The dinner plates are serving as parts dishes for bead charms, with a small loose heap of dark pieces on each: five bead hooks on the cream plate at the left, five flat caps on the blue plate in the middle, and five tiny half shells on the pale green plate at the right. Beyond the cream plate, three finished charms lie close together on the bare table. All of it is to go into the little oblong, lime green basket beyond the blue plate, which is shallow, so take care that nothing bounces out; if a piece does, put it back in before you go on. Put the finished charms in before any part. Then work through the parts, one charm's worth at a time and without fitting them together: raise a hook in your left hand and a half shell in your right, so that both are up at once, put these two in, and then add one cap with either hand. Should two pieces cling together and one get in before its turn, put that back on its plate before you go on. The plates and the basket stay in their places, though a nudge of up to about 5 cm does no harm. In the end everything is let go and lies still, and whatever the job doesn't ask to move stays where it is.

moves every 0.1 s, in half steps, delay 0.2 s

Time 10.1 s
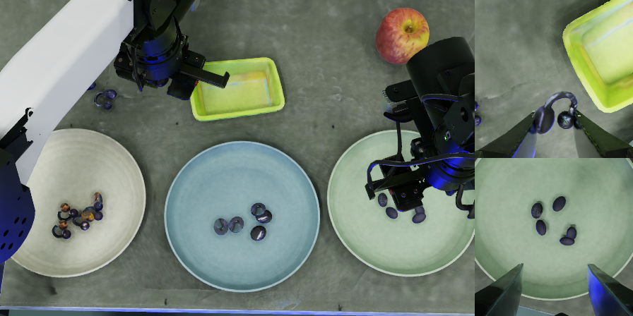C570 R556690304500600499596500529044 L483700342502600507591502458024

L609522519513546497500
L566544508506526499500
L532560504502512500500
L513554505
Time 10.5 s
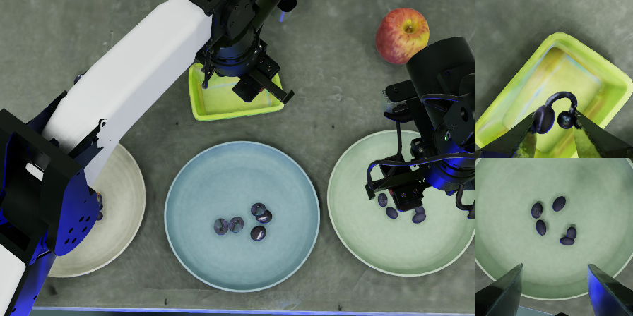C570 R556690304500600499596500529044 L504703346509598515572504431024

L508542508
L506522508503500497514
L504512507503500497508
L503504505500500498505
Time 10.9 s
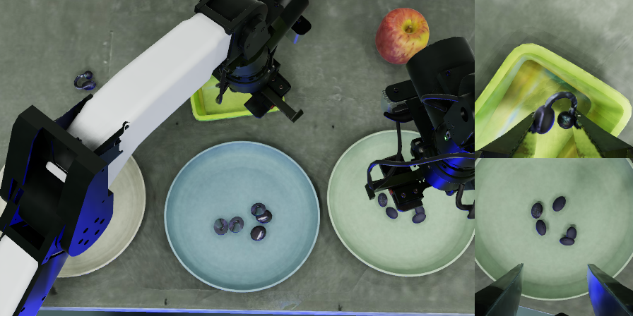C570 R556690304500600499596500529044 L507712346508599515569505428026

L503500503
hold
L502504500
L502504500
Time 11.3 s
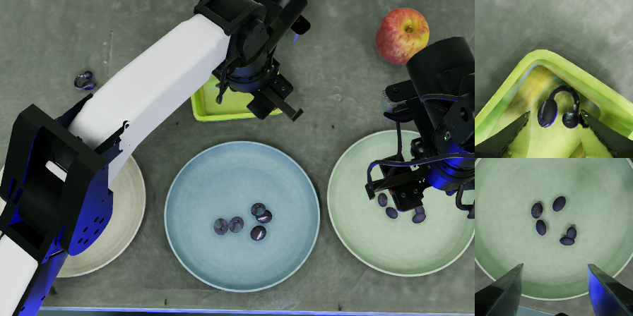C570 R556690304500600499596500529044 L507712346509598516569505428033

hold
hold
L501486502
L502472500
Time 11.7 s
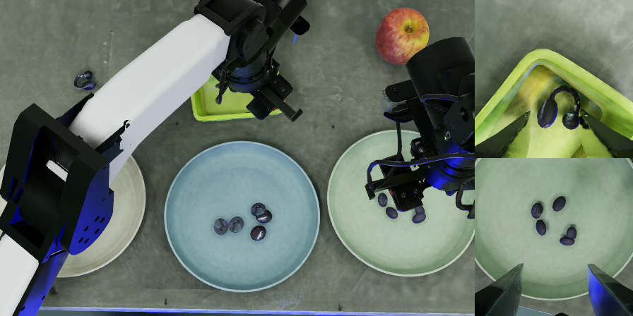C570 R556690304500600499596500529044 L507713346509598515569505428033

L494454499
L487442495500502500500
L452450494497512503505
L421464493494522507505
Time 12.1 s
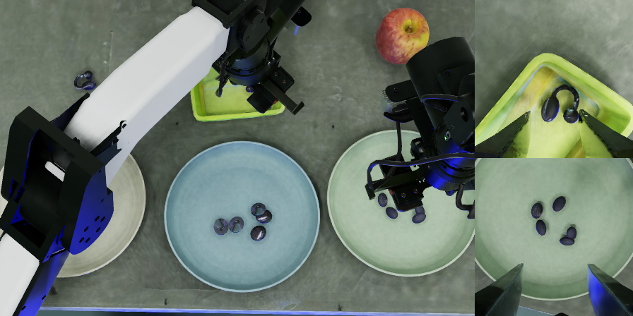C570 R556690304500600499596500529044 L507708347509598516569505428033

L384484494491538512500
L368496492488552514500
L365496489486562513500
L365496487486566515500
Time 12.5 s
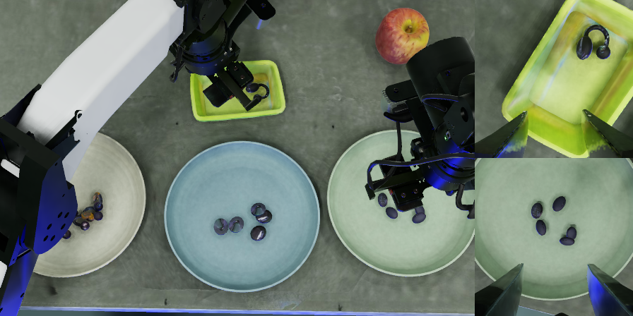C570 R556690304500600499596500529044 L487702346505599509554505416037

L380496487489556512500
L390498487491546510500
L424496492495530505500
L452494492498516501500
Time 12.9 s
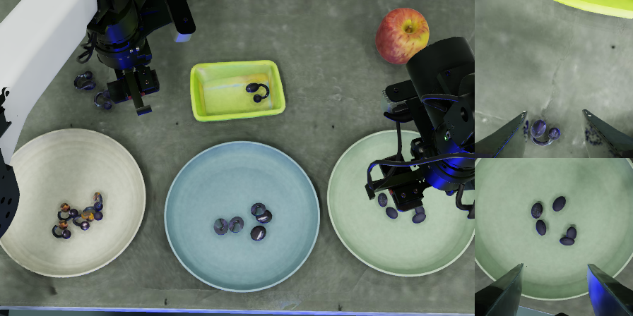C570 R556690304500600499596500529044 L465702346499600501527501404037

L481494493498508500500
L497494495
L503496497
L503496495
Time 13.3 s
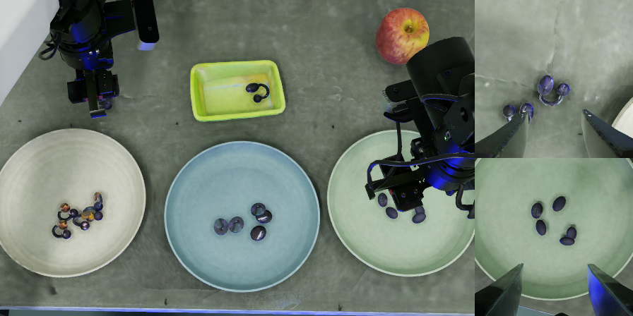C570 R556690304500600499596500529044 L456702345498600500518500402037

L501496494
L501496494
L503498497
L503498497
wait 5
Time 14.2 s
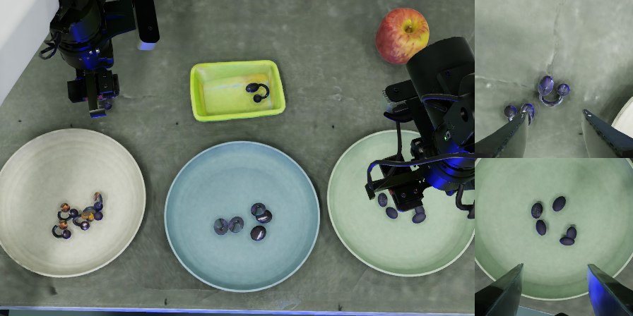C570 R556690304500600499596500529044 L456702345498600500517500401037

L498514500500506500500
L498528500500510500500
L497552503502512500500
L496568507502512499500
L496558507502508500500
L498538508
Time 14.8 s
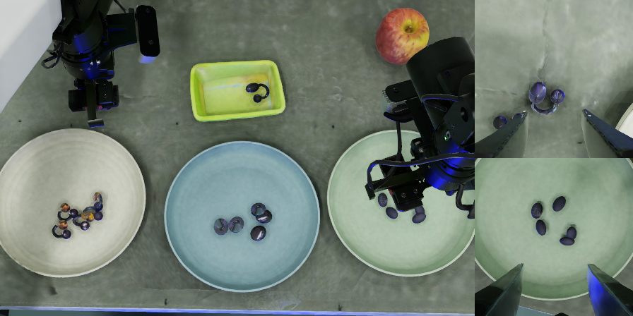C570 R556690304500600499596500529044 L456708343498600499511499401037

L499520504500502500494
L497510503500500500494
L497506503500500500483
L498506501500500500486
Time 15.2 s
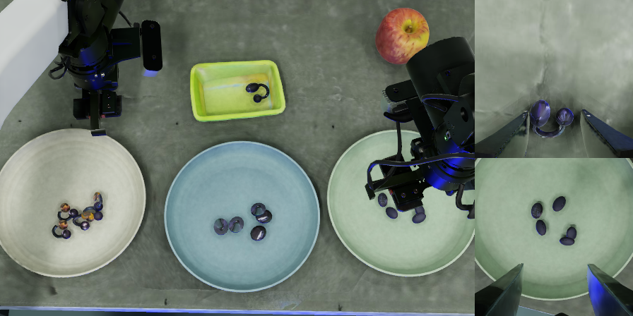C570 R556690304500600499596500529044 L456714344498600500508500400033

L498490500500500500492
L500476500500500500493
L500442500500500500493
L498414500
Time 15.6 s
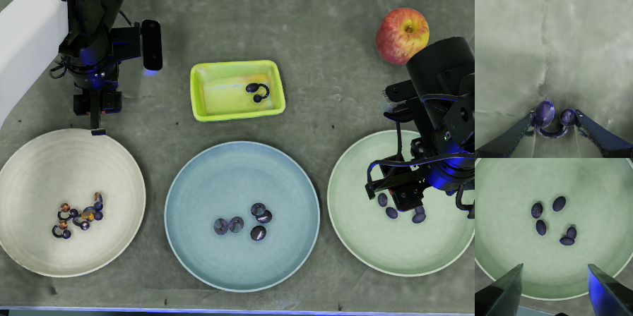C570 R556690304500600499596500529044 L456713345498600500508501400027

L497424497
L496448493
L496478493
L497492497
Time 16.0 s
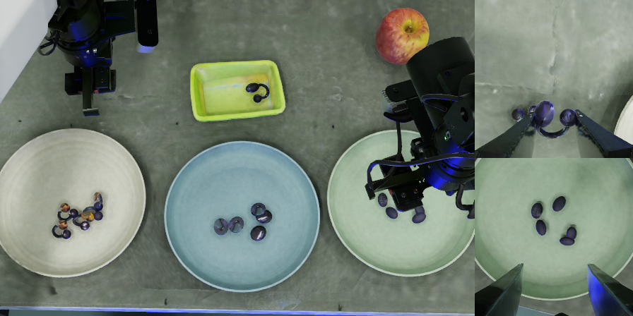C570 R556690304500600499596500529044 L456699345499600502508502400027

L499498498
hold
hold
L512500501
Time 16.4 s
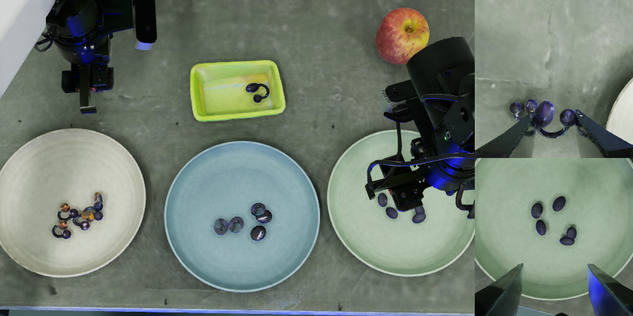C570 R556690304500600499596500529044 L456698345498600501508501400027

L527502500502498499490
L564506501505492495490
L595508501508488492490
L627508504516484485490
L637510505518480484490
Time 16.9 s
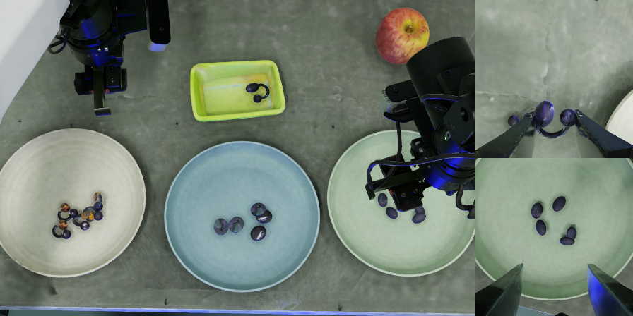C570 R556690304500600499596500529044 L463699345499600502509502400027

L632516508518478484490
L620524507516480485490
L574542508511484490490
L538556511507490496490
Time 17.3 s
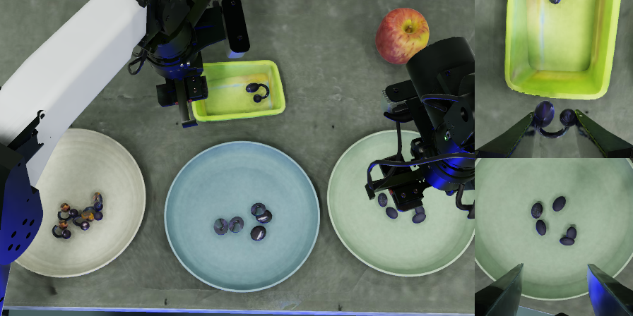C570 R556690304500600499596500529044 L488701344508599512518510402027

L514552510504494499490
L503542513504494499490
L501520511506496499514
L500510510504498501509
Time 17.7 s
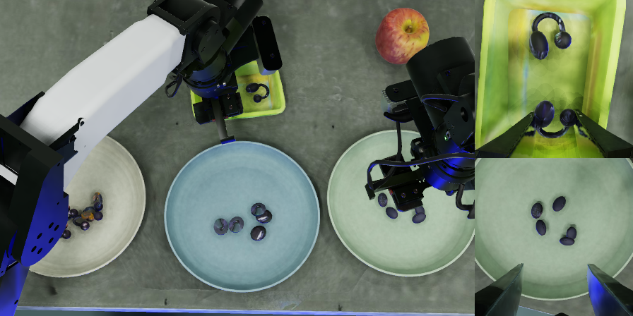C570 R556690304500600499596500529044 L496711343510598514522512403027

L498502510504498501505
L498502508
L499502506
L498500508
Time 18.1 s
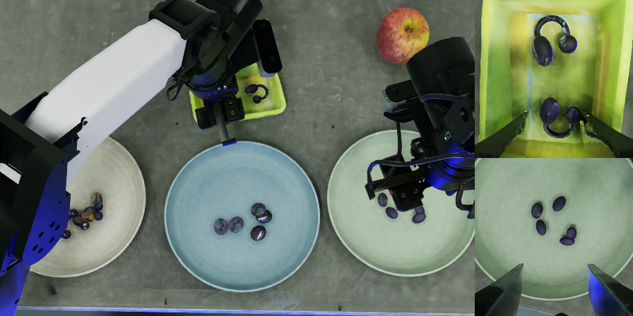C570 R556690304500600499596500529044 L496712344510598515523512403035

L499500506
hold
hold
L500484502
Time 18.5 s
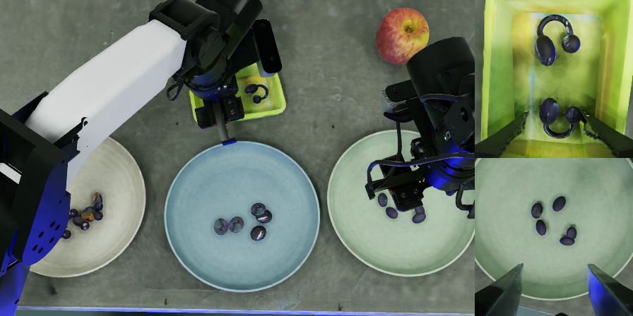C570 R556690304500600499596500529044 L496712344510598516523514404035

L500466500
L487448501
L475440500498498501500
L428454509491492504504
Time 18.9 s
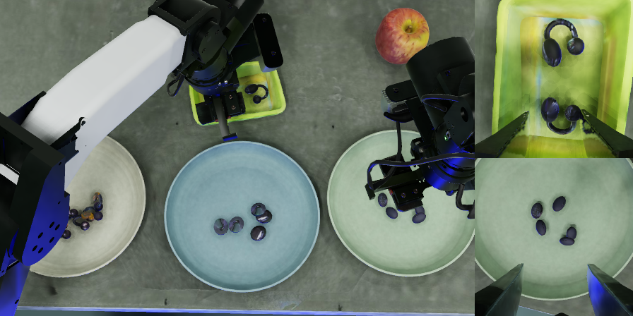C570 R556690304500600499596500529044 L496709345510598517523514404035

L388476512485486509500
L354496516479480511500
L350500517476478513500
L358500515479482511500
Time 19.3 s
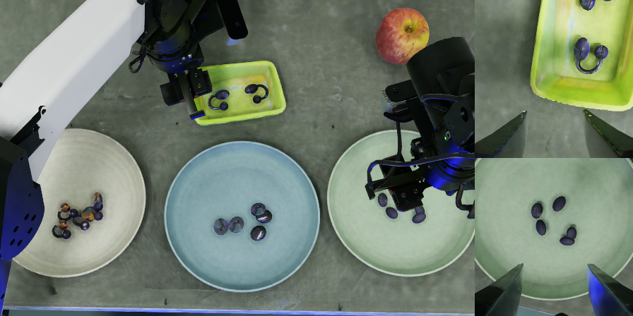C570 R556690304500600499596500529044 L481702348506599513531510406038

L368504509481486510500
L406504504486492507500
L440502502491498502500
L481502495496504501500
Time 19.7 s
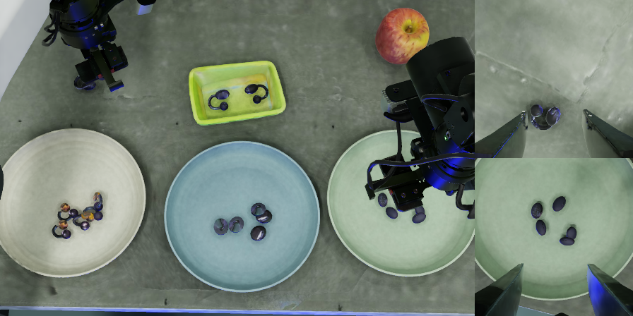C570 R556690304500600499596500529044 L453702353498600502545503411038

L495502495
L501500494
L503498497
L503500497
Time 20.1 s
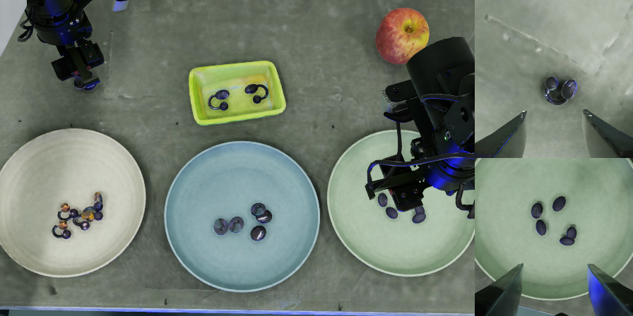C570 R556690304500600499596500529044 L448702353497600500545501411038

L503498497
L501498496
hold
hold
hold
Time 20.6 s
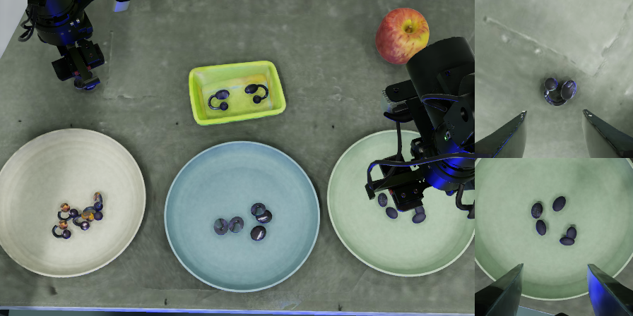C570 R556690304500600499596500529044 L448702353497600500544501410038

L503514497500506498500
L503528495500510498500
L506552499500512498500
L508566502502514499500
L507554504502510499500
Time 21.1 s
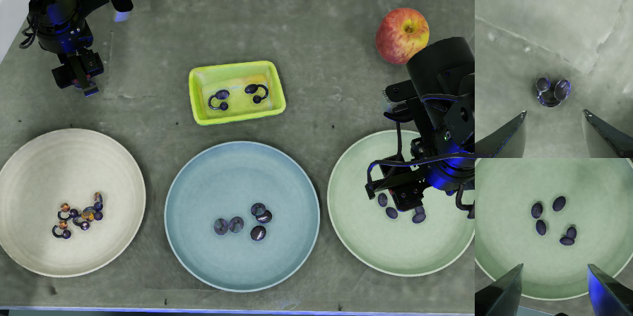C570 R556690304500600499596500529044 L448706351497600498541500409038

L505538505
L502516507502500499493
L503508503500500498493
L502506500500500498483
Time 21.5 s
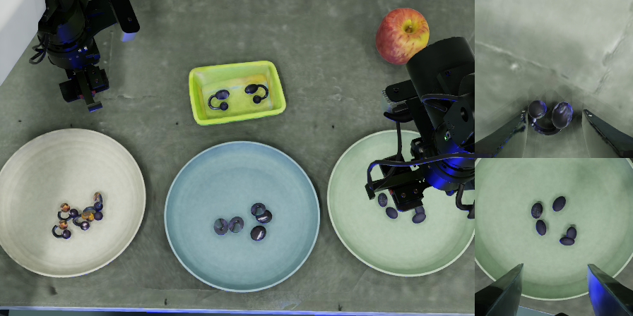C570 R556690304500600499596500529044 L449714351497600499536500407037

L502506499498500500487
L502492499498500500492
L500476498498500500493
L500442498498500500493
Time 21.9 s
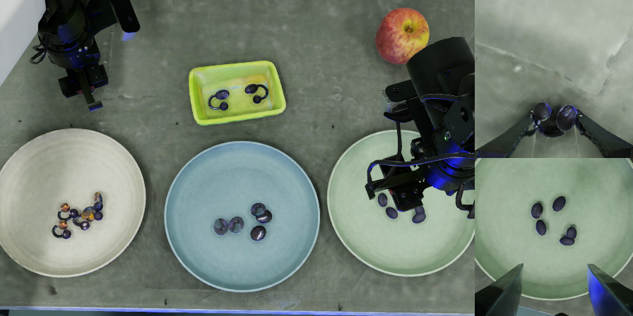C570 R556690304500600499596500529044 L449714352497600500536501407027

L500416498
L501424496
L500446492
L500478492
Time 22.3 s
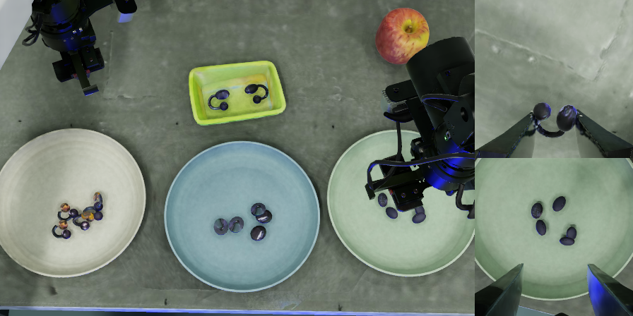C570 R556690304500600499596500529044 L449703353497600501536502407027

L501492494
hold
hold
hold
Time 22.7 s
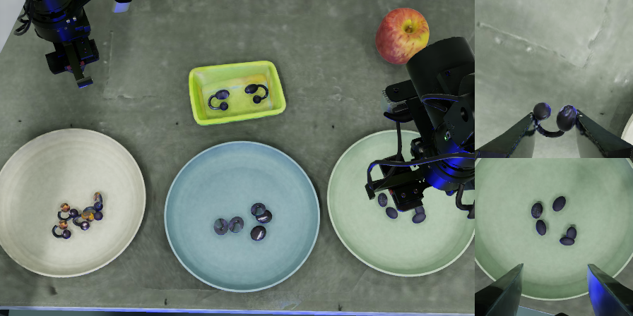C570 R556690304500600499596500529044 L449698352497600499536500407026

L515502498500496498490
L528502496503494497490
L564504491503484495504
L589500491508476492500
L619500484511462488490
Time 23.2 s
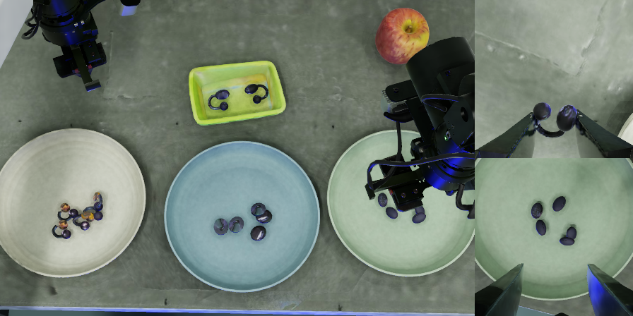C570 R556690304500600499596500529044 L452699351498600499538500407026

L630502483512450484490
L638502484514442483490
L635502488515440481504
L630504489514446485500
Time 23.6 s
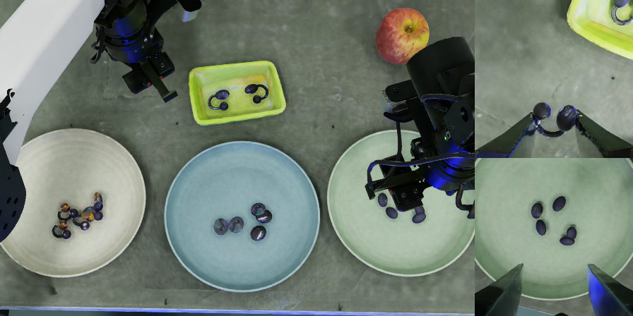C570 R556690304500600499596500529044 L474700346503600505556502417026

L624508491512454486490
L587528497508470494490
L553544501504482499504
L521544507504490501500
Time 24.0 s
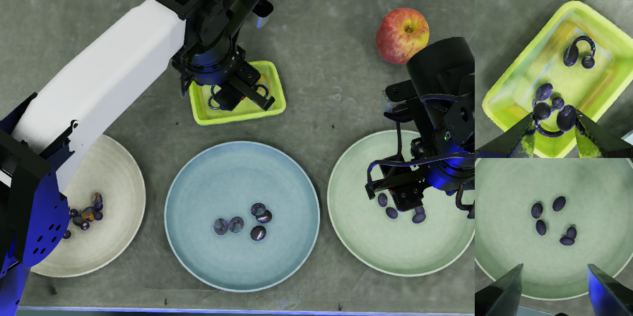C570 R556690304500600499596500529044 L502703341511599513577500436026

L501536515506494501490
L497520514506496499514
L499508512504498501509
L499500512504498501505
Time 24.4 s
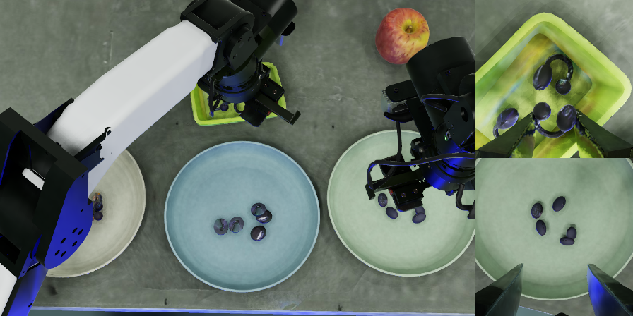C570 R556690304500600499596500529044 L505710341510599513579500439028

L496500509
L494502507
L496500507
L496500507
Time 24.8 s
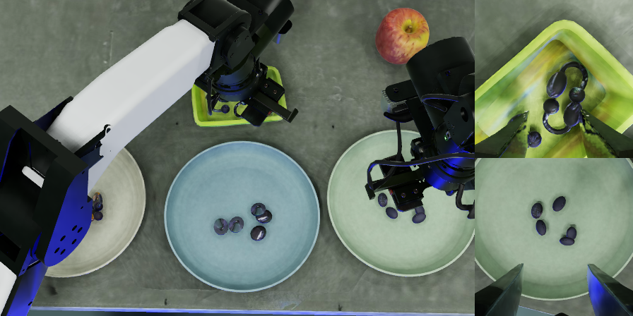C570 R556690304500600499596500529044 L504710342510599514580500439035

L496500507
L497500505
hold
hold
L500488500
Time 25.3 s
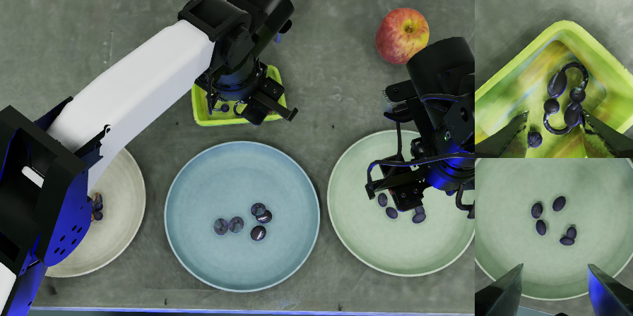C570 R556690304500600499596500529044 L504710342510598515580501440035

L500474500
L488458491
L476448480496498499500
L445450458494494501508
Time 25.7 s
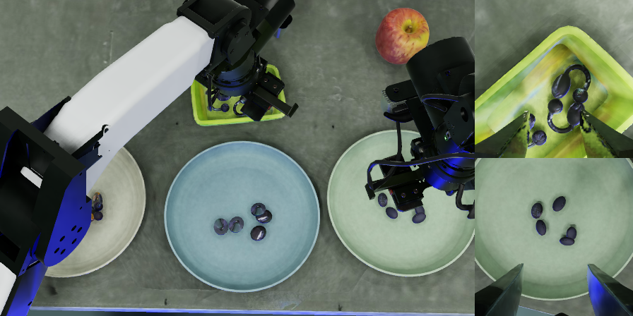C570 R556690304500600499596500529044 L503708343509598516580503440035

L418460439491490502508
L398470428489484503505
L396474427489480503500
L395474423487478503500
